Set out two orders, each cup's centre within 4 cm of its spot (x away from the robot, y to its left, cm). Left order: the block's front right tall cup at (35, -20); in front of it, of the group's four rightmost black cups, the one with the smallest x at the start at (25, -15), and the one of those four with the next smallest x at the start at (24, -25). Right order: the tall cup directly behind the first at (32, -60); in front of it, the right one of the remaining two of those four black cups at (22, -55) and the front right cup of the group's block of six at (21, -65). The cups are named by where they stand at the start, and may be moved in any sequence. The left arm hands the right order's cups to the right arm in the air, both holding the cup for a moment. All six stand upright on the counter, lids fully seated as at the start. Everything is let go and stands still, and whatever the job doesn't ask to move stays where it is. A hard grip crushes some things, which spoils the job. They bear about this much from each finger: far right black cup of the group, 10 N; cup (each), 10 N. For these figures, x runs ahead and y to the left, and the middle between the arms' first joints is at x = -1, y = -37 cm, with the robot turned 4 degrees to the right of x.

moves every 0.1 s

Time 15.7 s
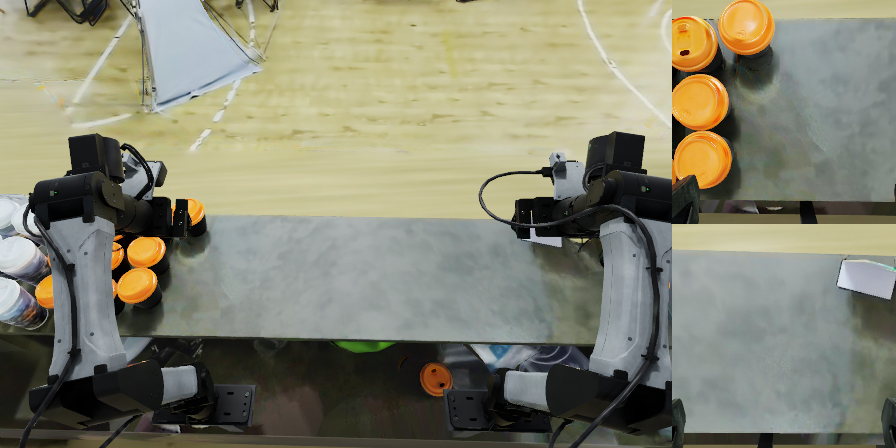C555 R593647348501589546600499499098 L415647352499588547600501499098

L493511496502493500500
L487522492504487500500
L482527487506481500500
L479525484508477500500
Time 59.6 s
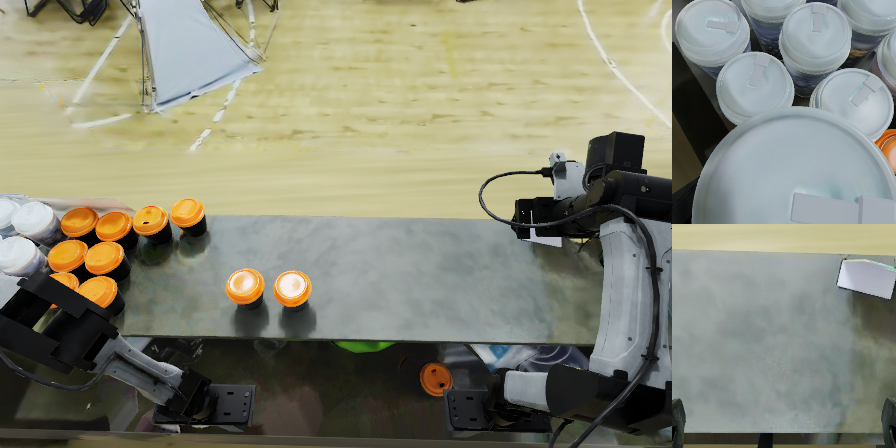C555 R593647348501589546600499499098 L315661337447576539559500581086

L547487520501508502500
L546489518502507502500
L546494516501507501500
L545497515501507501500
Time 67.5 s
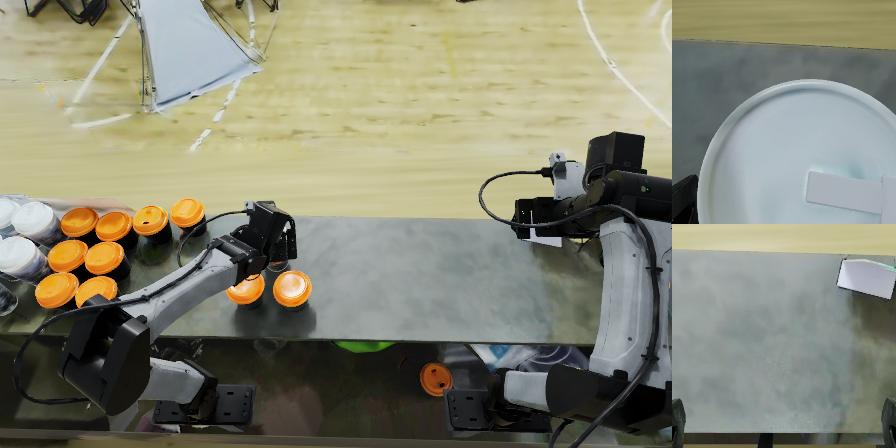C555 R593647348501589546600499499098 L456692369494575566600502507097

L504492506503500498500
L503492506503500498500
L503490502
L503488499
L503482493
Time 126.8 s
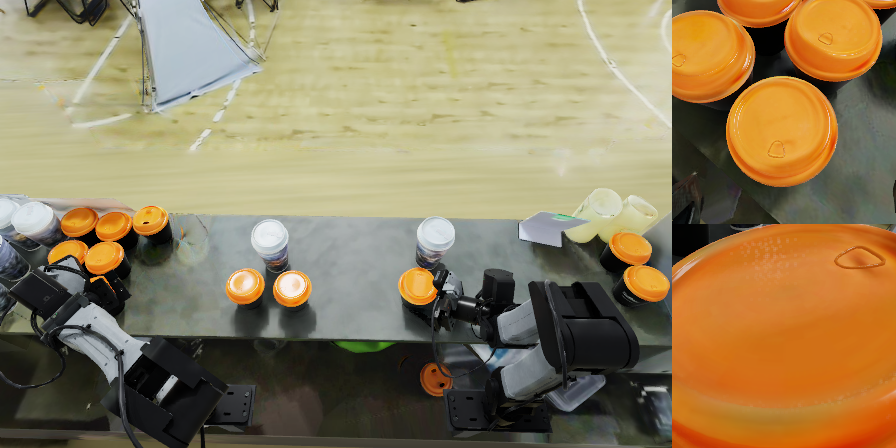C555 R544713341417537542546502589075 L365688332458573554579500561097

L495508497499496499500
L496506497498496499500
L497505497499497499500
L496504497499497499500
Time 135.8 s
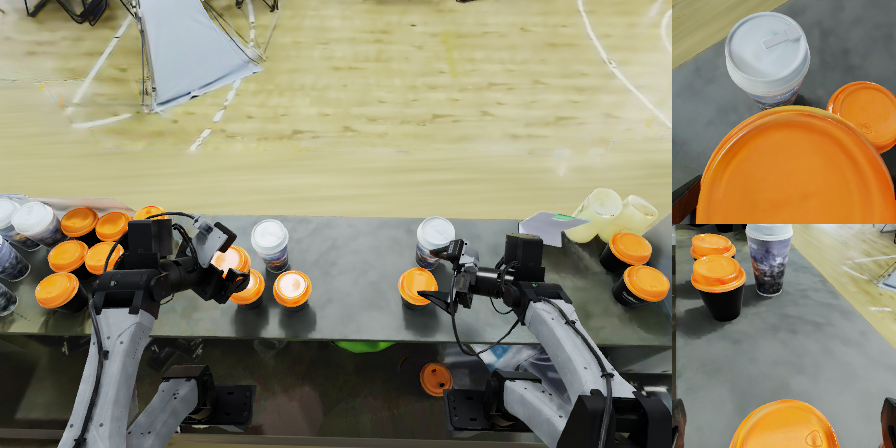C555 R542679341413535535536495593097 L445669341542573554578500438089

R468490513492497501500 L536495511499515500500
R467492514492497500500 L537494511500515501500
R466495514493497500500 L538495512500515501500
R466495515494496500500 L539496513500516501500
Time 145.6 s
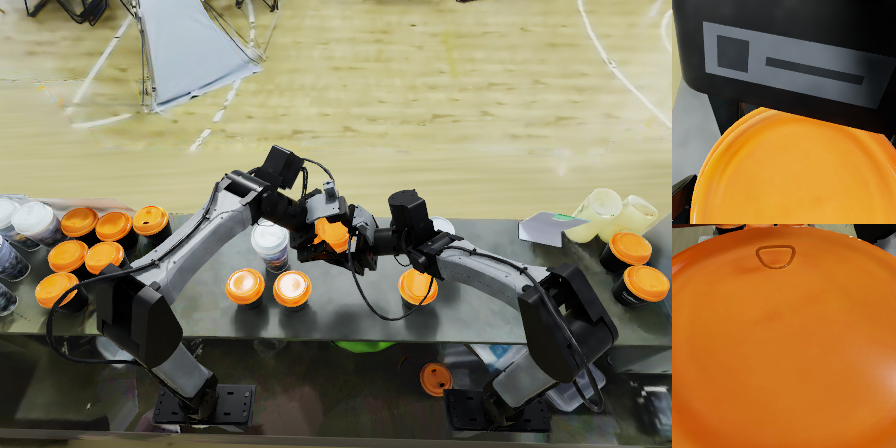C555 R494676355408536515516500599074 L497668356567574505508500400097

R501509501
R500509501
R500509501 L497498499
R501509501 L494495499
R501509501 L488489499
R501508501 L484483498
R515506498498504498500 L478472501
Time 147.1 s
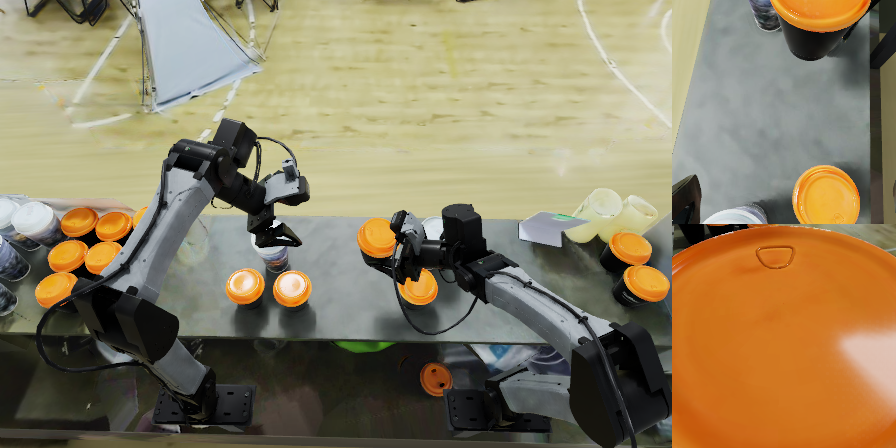C555 R520675351414538533536503593074 L479654355565576504508497400097

R545499488501507500500 L498488495503501497500
R544501487501507500500 L498488496502501497500
R543502487502507500500 L497488496502500497500
R542503486502506500500 L498489496502500497500
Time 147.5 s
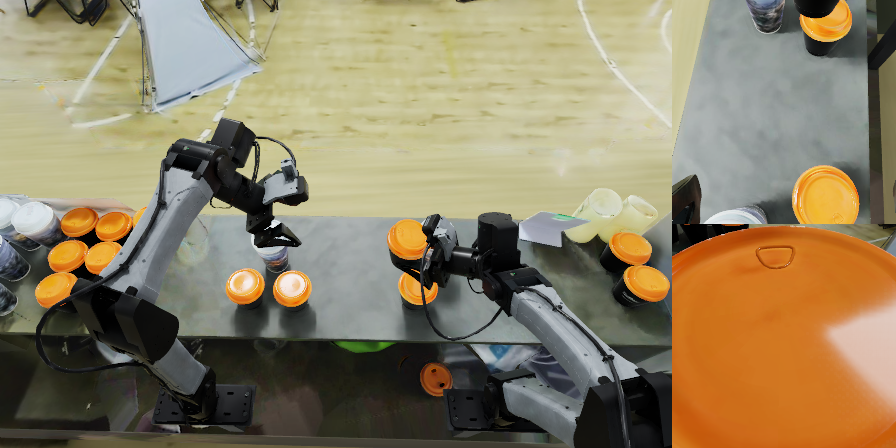C555 R535674349418538543547503588074 L479653355566575503508498400097

R541504486501506500500 L499490497
R540506486502505500500 L499493497
R539507486503505500500 L499497499
R539508485503504500500
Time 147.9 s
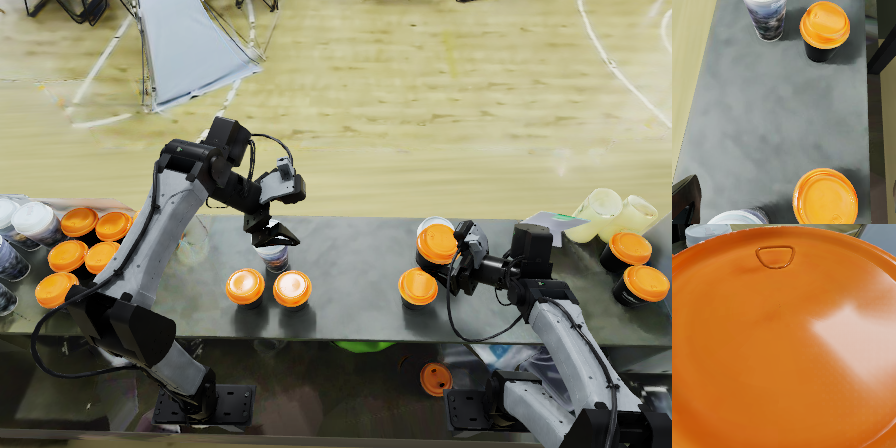C555 R550676347423539551557504582074 L479651354568573505508500400097

R538508485503504500500
R534509486505503500500
R531509488506502500500
R525514488506501500500
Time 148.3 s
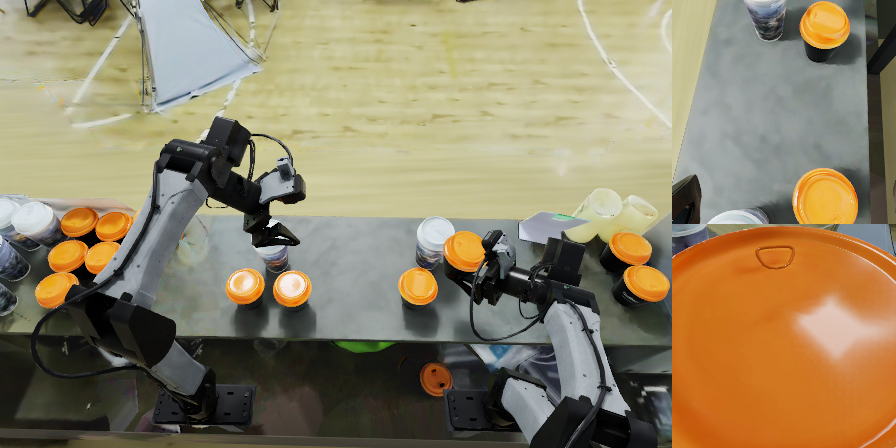C555 R563679345428540557564505577074 L479651354568573505508500400097

R522518490506501500500
R516521491505500500500
R513524491504500500500
R508528491503499501500
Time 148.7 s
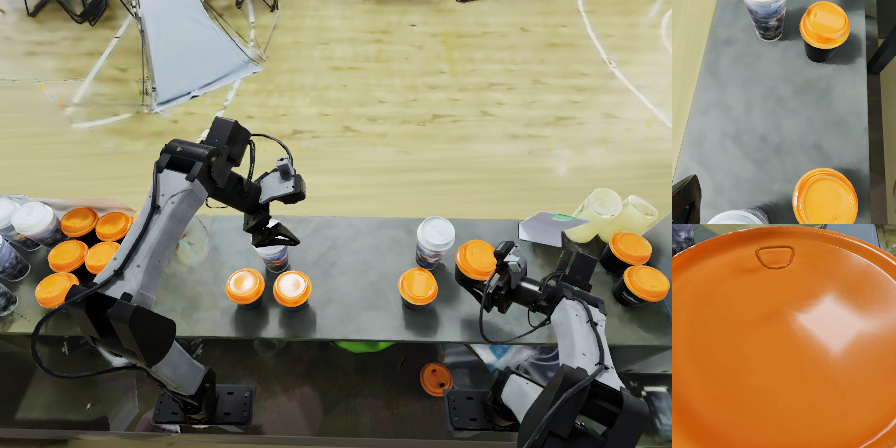C555 R570686344430539560567503575074 L479651354568573505508500400097

R505530492503499501500
R502532494503499501500
R500532494
R498534494
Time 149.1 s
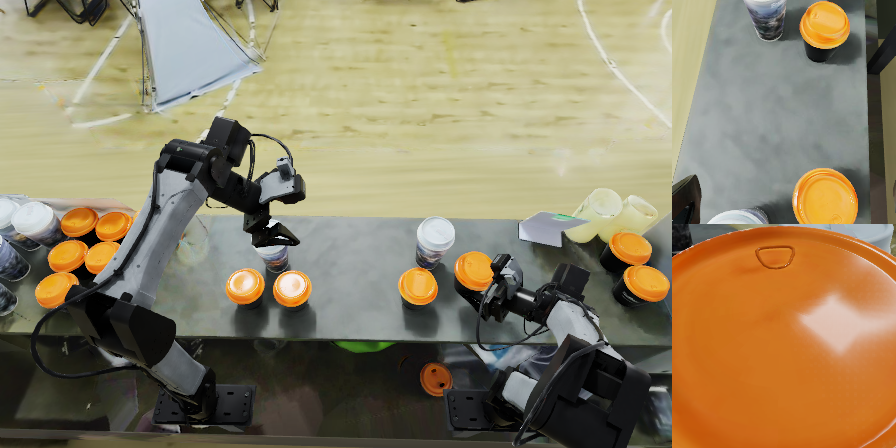C555 R571697343431539561566500575074 L479651354568573505508500400097

R497532493
R497523493499500503500
R497519493499500503500
R498517495
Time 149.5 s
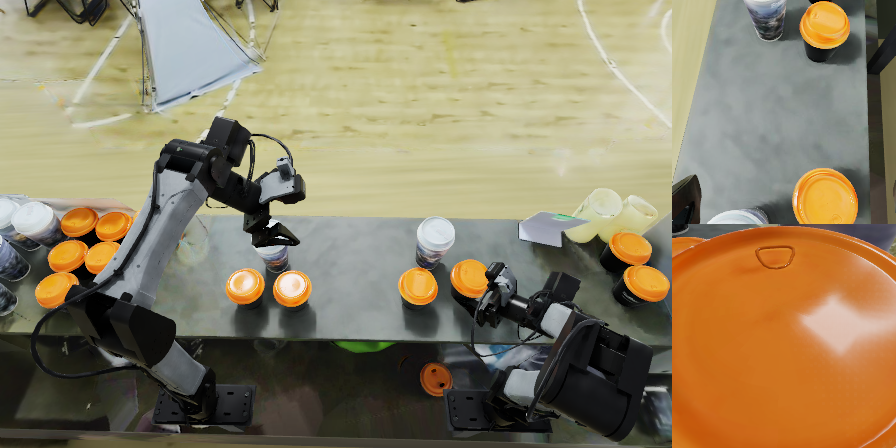C555 R571705343431539561566500575074 L479651354568573505508500400097

R497518493
R497516493499500503500
R497511493500500503500
R497509494
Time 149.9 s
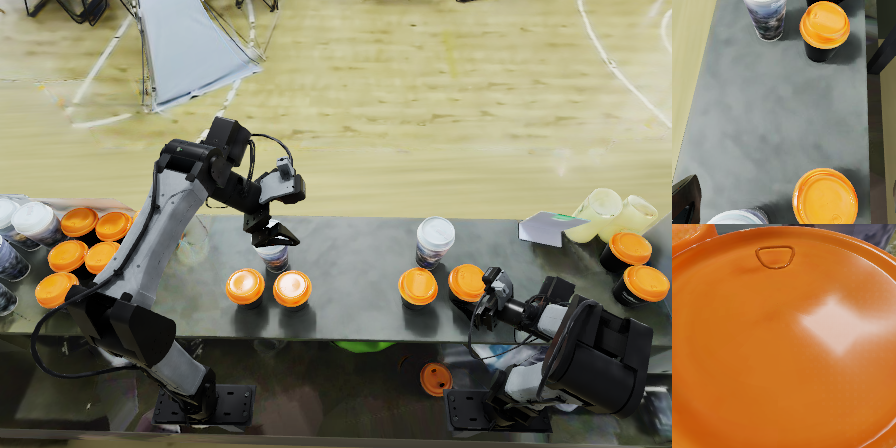C555 R571710343431539561566500575074 L479651354568573505508500400097

R497508494
R497509493500500503500
R497509493499500503500
R497508493500500503500
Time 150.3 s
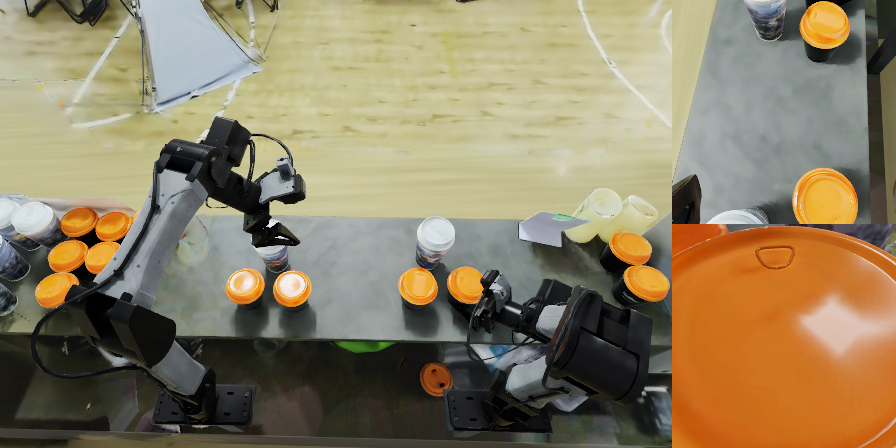C555 R571713343430539561566500575074 L479651354568573505508500400097

R498505494
R497503493
R498503493
R498503493
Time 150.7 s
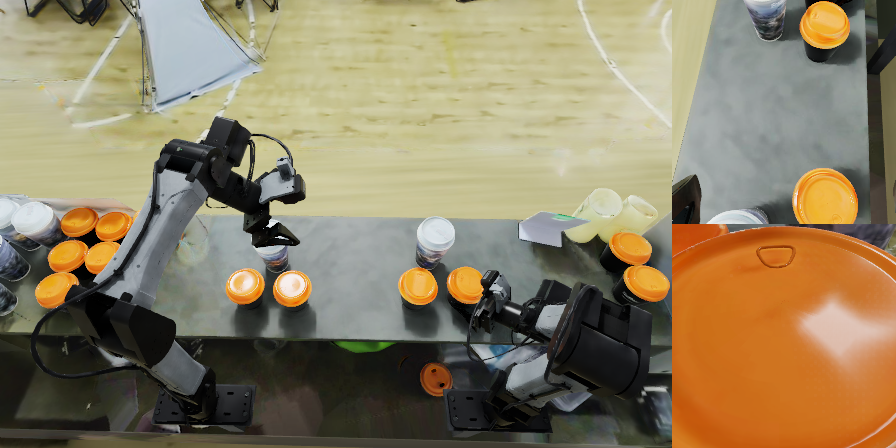C555 R571713343430537561565500576074 L479651354568573505508500400097

R498503493
R498503493
R498503494
R499501497
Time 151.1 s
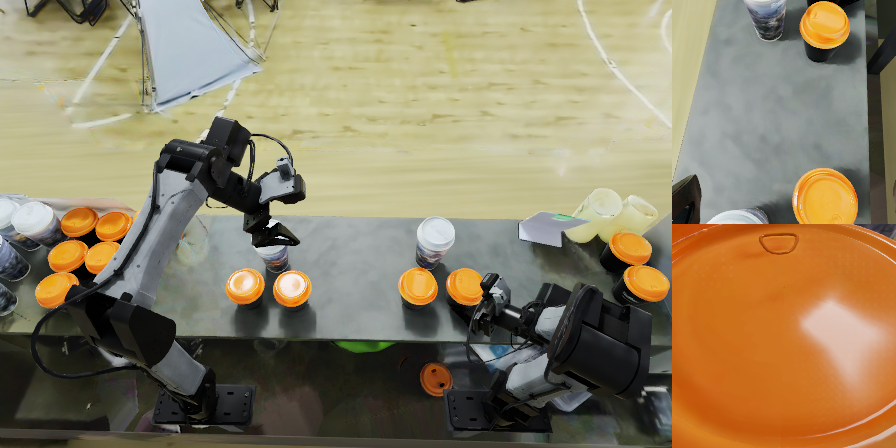C555 R571714342430537561566501575074 L479651354568573505508500400097

hold
hold
hold
R499499500500500501525
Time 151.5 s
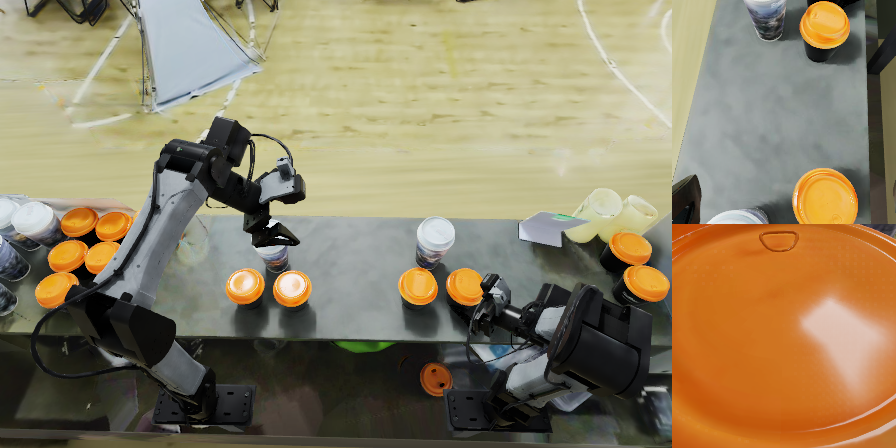C555 R571714342430537561566501575080 L479651354568573505508500400097

R499499500500500501525
R499499500499500501512
R500499500
hold
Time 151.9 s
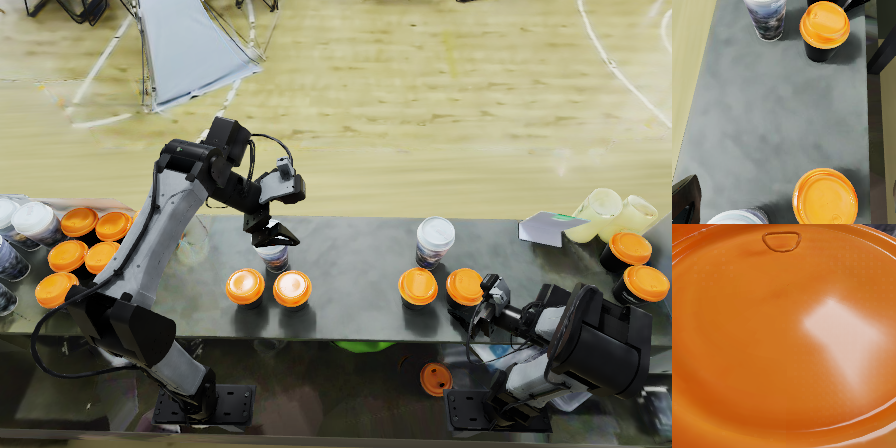C555 R571714341430537561566502575097 L479651354568573505508500400097

hold
R504497499
R506496496
R514491495504500497500
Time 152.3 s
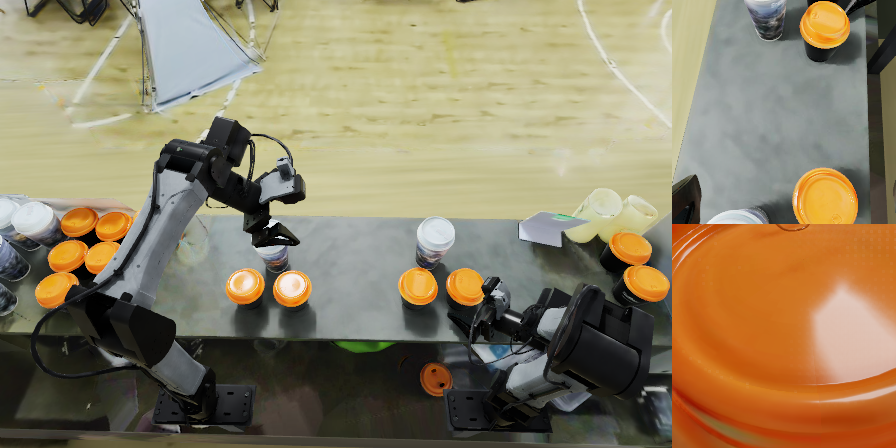C555 R571714338429538559567511574097 L479651354568573505508500400097

R520487495507499495500
R526481492510498492500
R530479490513497490500
R524470495514498487500
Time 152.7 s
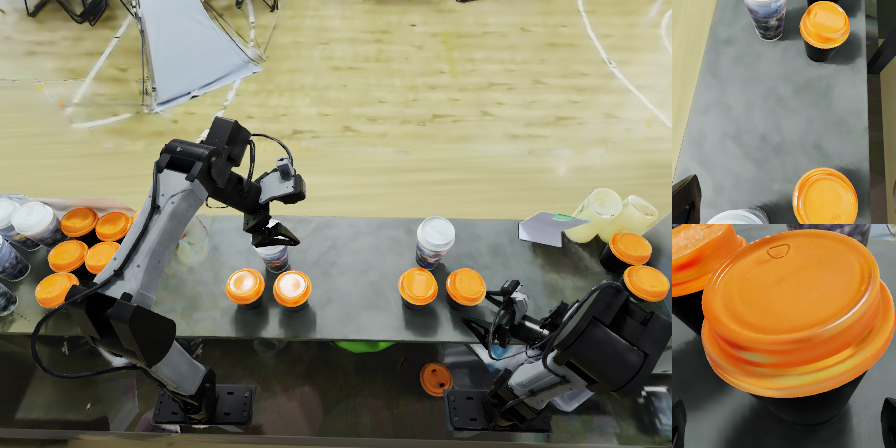C555 R577708333429536560569518570097 L479651354568573505508500400097

R517464501514499483500
R511457503509502484500
R510454503504505488500
R508454502499507493500
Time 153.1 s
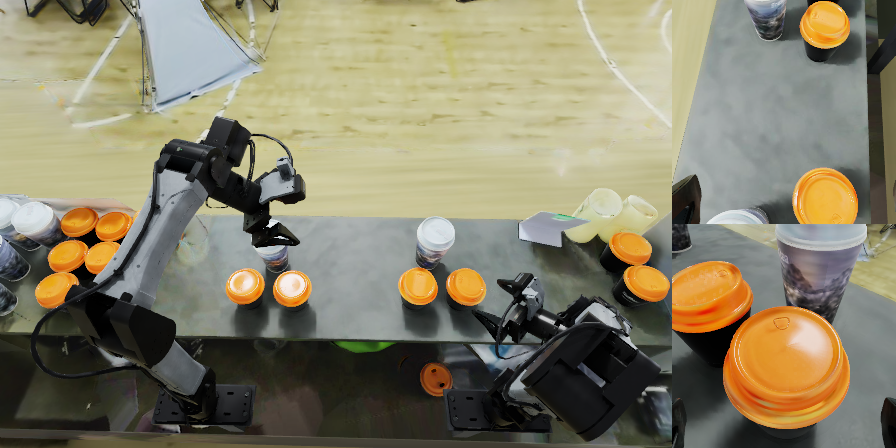C555 R579693333435537566571501570097 L479651354568573505508500400097

R507454502497508495500
R507470502496506497500
R506485502496504499500
R504497501496502500500
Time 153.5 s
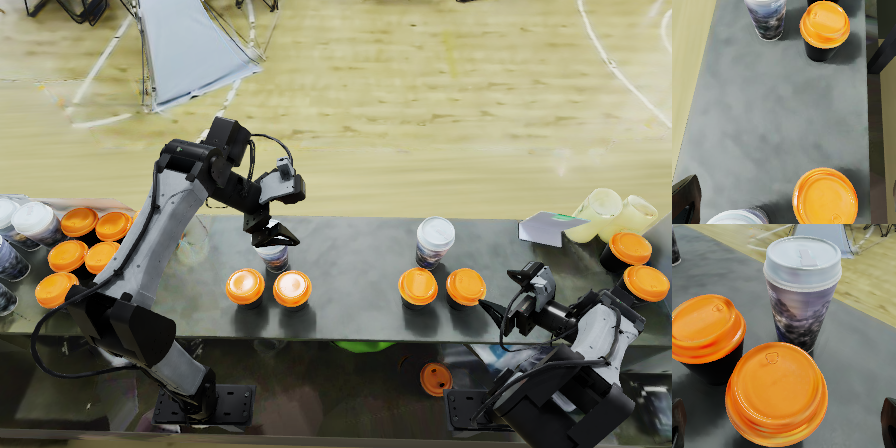C555 R580684334439539569575500566097 L479651354568573505508500400097

R504499501497501499500
R504498501
R504498501
R503499501
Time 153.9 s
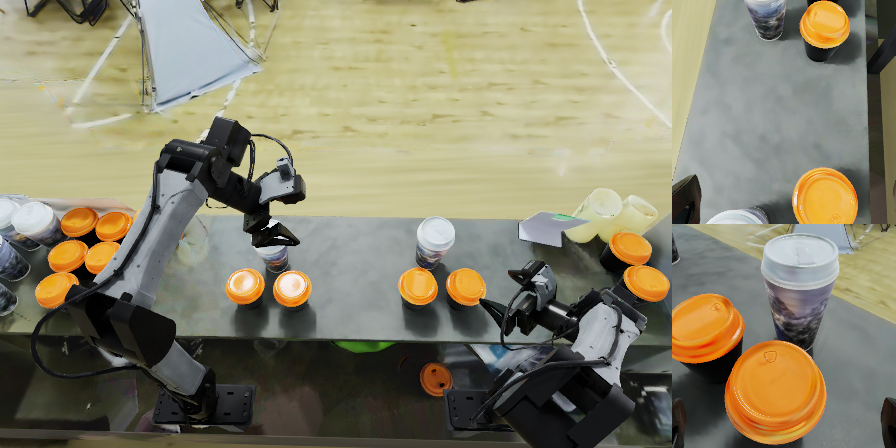C555 R581684334440541569576501565097 L479651354568573505508499400097

R502500500
hold
hold
hold
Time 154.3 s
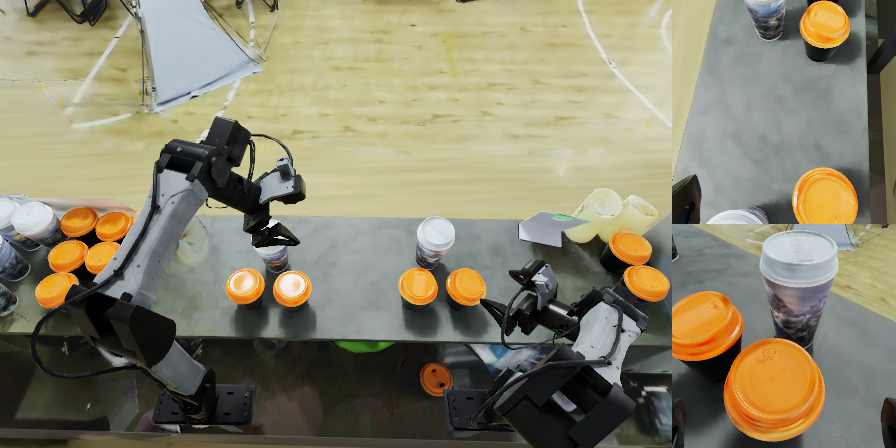C555 R581684334440542568576501565097 L479651354568573505508499400097

hold
hold
hold
hold
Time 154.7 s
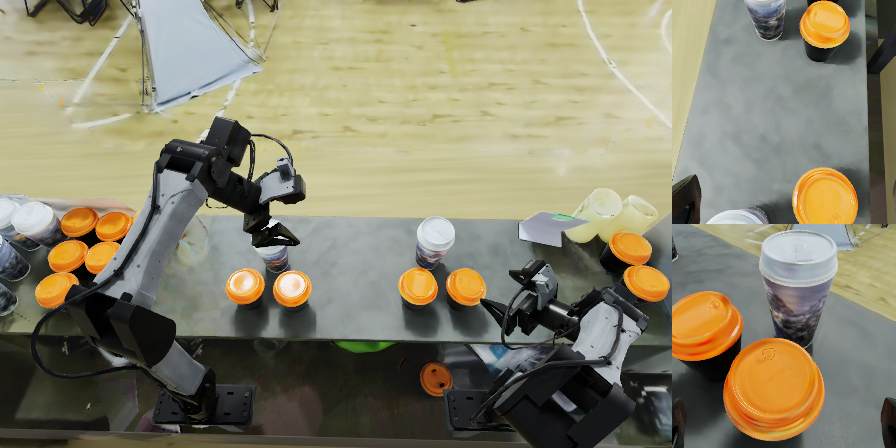C555 R581684334440542568576502565097 L479651354568573505508499400097

hold
hold
hold
hold
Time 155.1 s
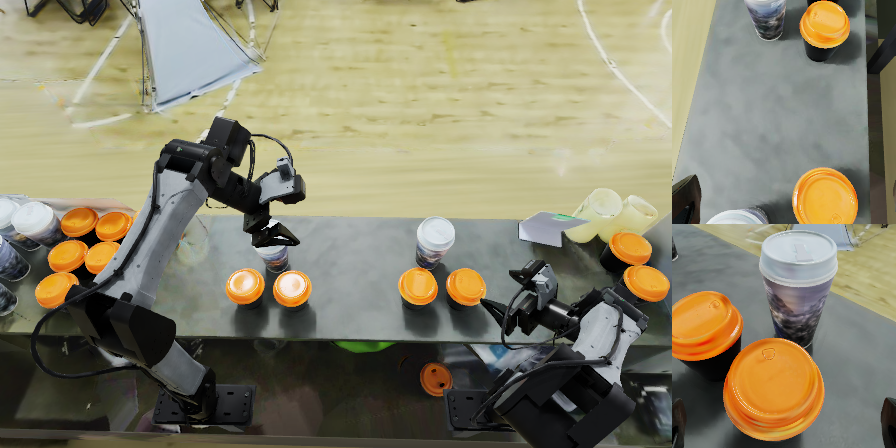C555 R581684334440542568576501565097 L479651354568573505508499400097

hold
hold
hold
hold
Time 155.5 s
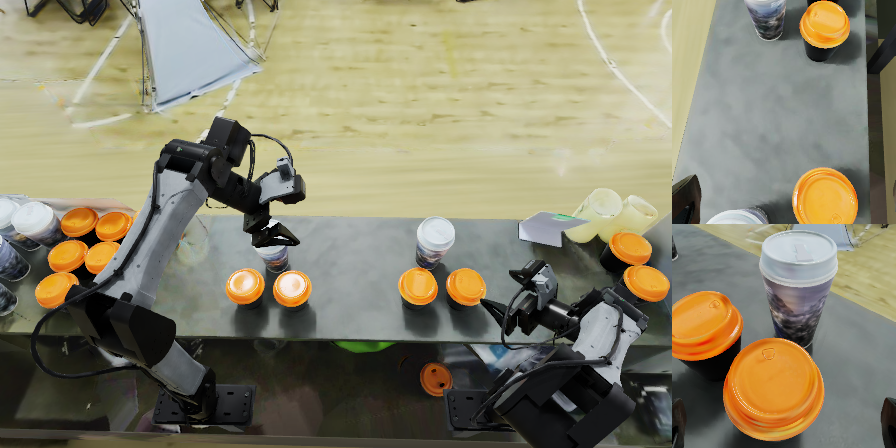C555 R581684334440542568576501565097 L479651354568573505508499400097

done
